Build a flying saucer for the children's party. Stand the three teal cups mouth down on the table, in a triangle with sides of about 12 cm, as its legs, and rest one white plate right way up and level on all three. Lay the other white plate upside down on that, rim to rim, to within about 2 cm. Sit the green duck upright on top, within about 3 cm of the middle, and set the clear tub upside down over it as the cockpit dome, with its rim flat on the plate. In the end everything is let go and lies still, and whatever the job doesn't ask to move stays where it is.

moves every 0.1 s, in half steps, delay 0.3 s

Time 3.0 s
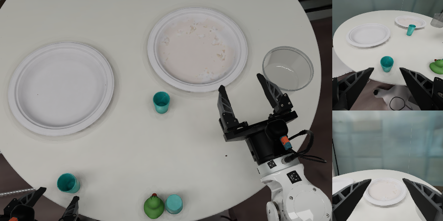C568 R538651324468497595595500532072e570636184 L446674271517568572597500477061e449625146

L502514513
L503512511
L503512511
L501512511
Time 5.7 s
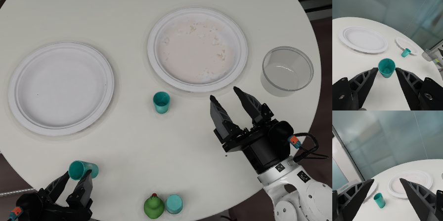C568 R528651317448498585576544548059e573635183 L457669282524549584591459498038e470634153

R479506482479484525500 L534486524508488465490e535504516
R479506482479484525500 L535486522506490464490e533502515
R476504484480484523500 L535486520506492464490
R478508484478484522500 L535486522506492462490
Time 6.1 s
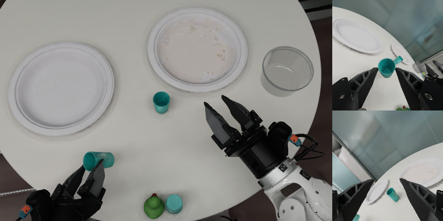C568 R523652313439498579560564548059e575635184 L464667286527538589577437503038e481636157

R479506482478484522500 L535486522506492462490
R479508482478484522500 L535486522506494464490
R478508484476484521500 L535486522506496464490e513502513
R478510484476484521500 L535484522506496462490e504502508
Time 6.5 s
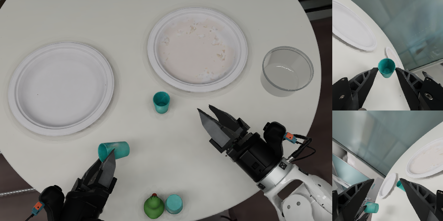C568 R518653309430499571542580542059e575635185 L472664291530527592558418505038e489636161

R478510484475484519500 L535488520504498463490
R480512485475484517500 L534488520504498463490
R490506492486492510500 L519492513503498478490e491504501
R490508492484492509500 L515492511502500482490e477506492
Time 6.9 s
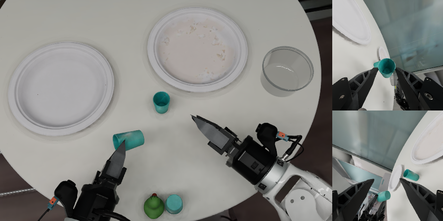C568 R513655305422499562523592531059e575637187 L479662295533515593533406503038e492637164

R483508488479490512500 L520494509503502480490
R488506492484492509500 L518492510502500482490
R490506492487492508500e525502513 L510494508502500488490
R491506495487492508500e535502514 L504492506503500492490e473506491
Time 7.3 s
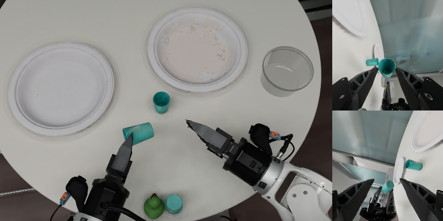C568 R509657302417500555512597519059e575638189 L484660298534507594516401502038e493637165

R486508491487492506500 L505494504503500492490e466506487
R486506491487492506500 L508498503500502494490
R488504492487494506500e528500511 L509496505501500492490
R490504492487494506500e541498516 L508492507502500488490
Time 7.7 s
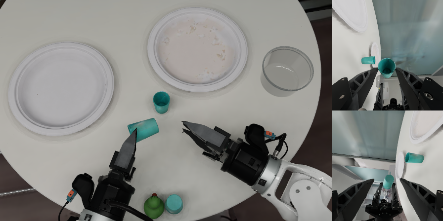C568 R507658301414500551505599509059e578638191 L486659299534503594507400501038e492638166

R491508491492494504500 L506492506501500490490e487504500
R496504494 L501494504e482504496
Re511498504
Re511498504
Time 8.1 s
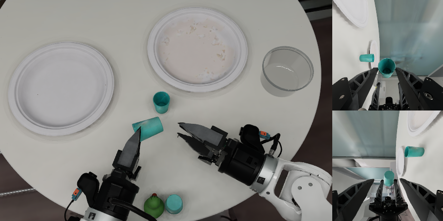C568 R505658299412500547500600501059e582638193 L488659300535501594500400501038e491638166

L496498501
L496498501
hold
hold
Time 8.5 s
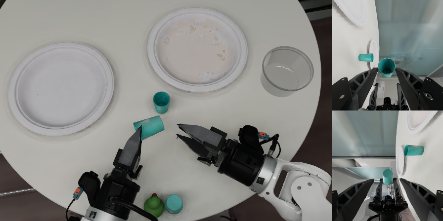C568 R505659299412500547500600500059e584638194 L489659300535500594499400501038e489639165

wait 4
R479500506
R456502511
R452500511
R461500510e505510523
R471502511e513506523
R476502509
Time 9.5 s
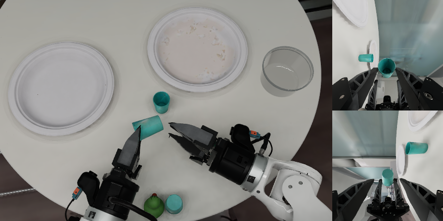C568 R500659300411500546500600500059e582640195 L488659300535500594499400500038e489639165

R487500506498500499460 Le489500494
R494500504500500500460 Le489500494
R499498502500500500460 L504500499
R499498502500500500470
